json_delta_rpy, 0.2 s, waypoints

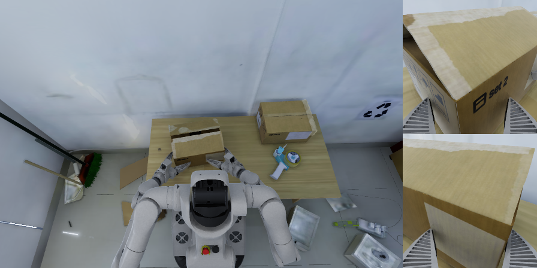R 362 -52 101, 70 53 -49, 61 -79 2, 120. L 338 164 99, 74 -46 -48, -54 -84 -1, 120. Camera -198 15 1373, 48 1 -87, -1 -100 -2

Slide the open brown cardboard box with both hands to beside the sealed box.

{"right": {"position": {"x": -19.0, "y": -24.3, "z": 6.0}, "rotation": {"roll": 1.7, "pitch": -0.2, "yaw": -0.3}, "grip": 0.99}, "left": {"position": {"x": -9.5, "y": -42.8, "z": 8.0}, "rotation": {"roll": -1.0, "pitch": -0.1, "yaw": -2.0}, "grip": 0.99}}
